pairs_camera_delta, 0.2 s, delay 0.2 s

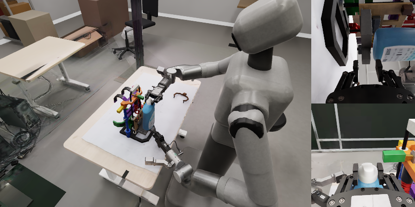R -29 -14 859, -48 58 -66, -88 -35 33, 31. L -2 175 951, -54 -58 61, 2 -73 -68, 28. Camera 844, 0 -72 -69

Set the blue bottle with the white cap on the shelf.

R: position x=-5 y=+4 z=+1 rotation rx=+0.0 ry=-1.0 rz=-0.3 grip=-31 | L: grip=+1
